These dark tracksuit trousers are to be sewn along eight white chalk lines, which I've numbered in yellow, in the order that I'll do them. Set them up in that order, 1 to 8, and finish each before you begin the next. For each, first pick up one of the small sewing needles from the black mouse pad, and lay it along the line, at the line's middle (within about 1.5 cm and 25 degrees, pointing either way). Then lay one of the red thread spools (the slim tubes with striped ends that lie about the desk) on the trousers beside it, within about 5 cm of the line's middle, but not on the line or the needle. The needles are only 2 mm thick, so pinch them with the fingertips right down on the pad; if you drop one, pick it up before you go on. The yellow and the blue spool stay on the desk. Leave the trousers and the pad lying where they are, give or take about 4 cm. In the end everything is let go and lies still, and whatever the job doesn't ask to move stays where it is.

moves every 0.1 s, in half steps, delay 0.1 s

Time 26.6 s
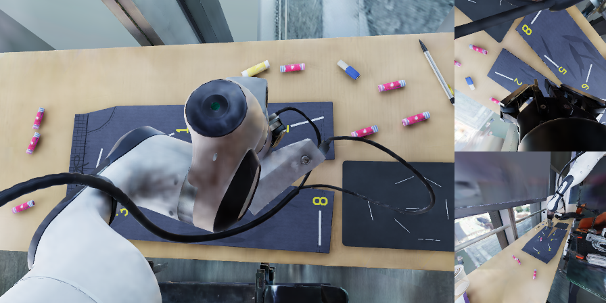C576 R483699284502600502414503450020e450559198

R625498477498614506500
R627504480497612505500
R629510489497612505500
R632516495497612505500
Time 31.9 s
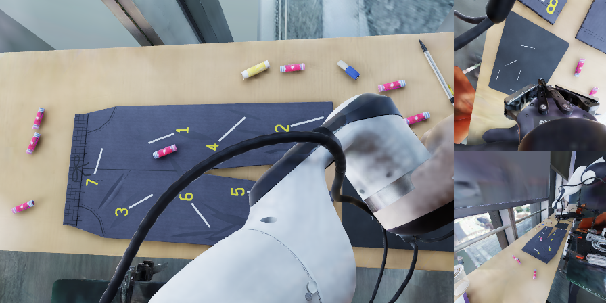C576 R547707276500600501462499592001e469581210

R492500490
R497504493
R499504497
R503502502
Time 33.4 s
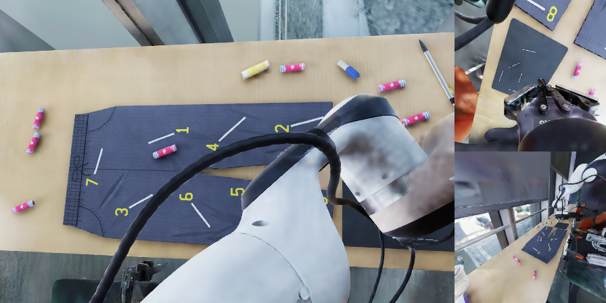C576 R545705275500600500461500592001e467579209

R382474570498514499500
R357482579497518501500
R344496580496518502500
R343508577496520502500
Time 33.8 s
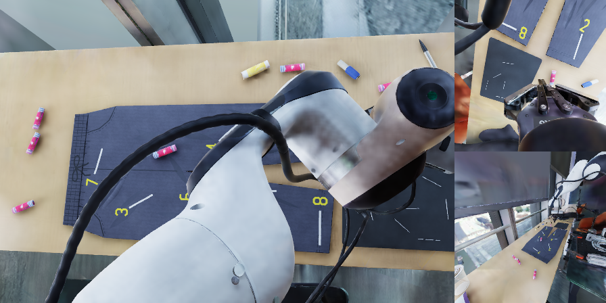C576 R529701288501600502466499594001e458577210

R371520562496518502500
R396530553494516501500
R434542537494512501500
R460550531496510502500
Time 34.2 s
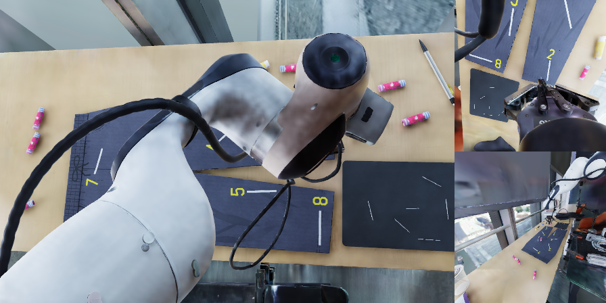C576 R505702299501600501473499596001e448578212

R481550521496508502500
R494548515496508502500
R498536513499506502500
R499526512499506502500
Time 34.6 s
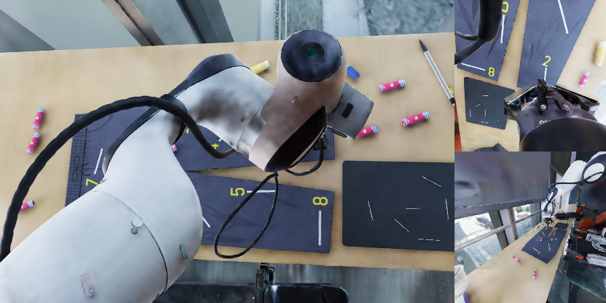C576 R503706300501600500474501597001e447581213

R498520513501506503500
R498516513501506503500
R499516512
R499516512
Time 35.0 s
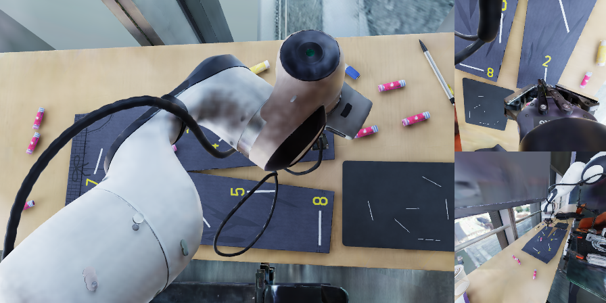C576 R503707300502600500475501597001e447582214

R499516509
R500512507
R499506504
hold
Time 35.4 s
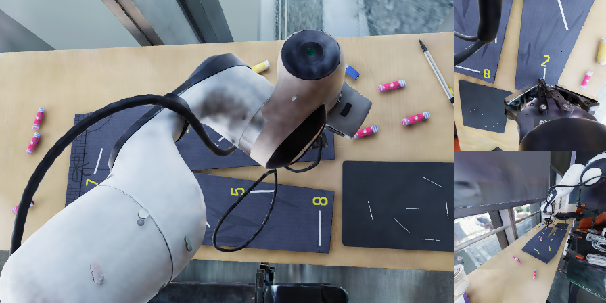C576 R503710302501600500476500597001e447584215

R497498501
R497496498
R497496498
R498498496
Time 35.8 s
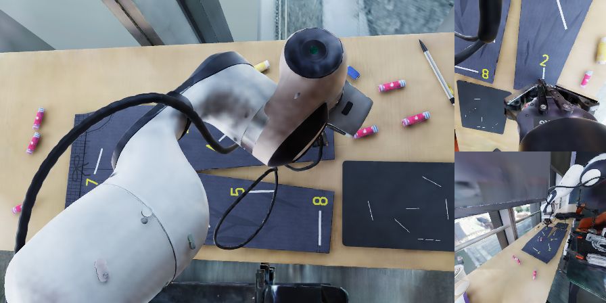C576 R503710302500600500477500597001e448585215

R498498496
R498498496
R498498496
R498498496
R498498496
R498502511
R496506524
R495510521
R499514516
R504514508500500500514
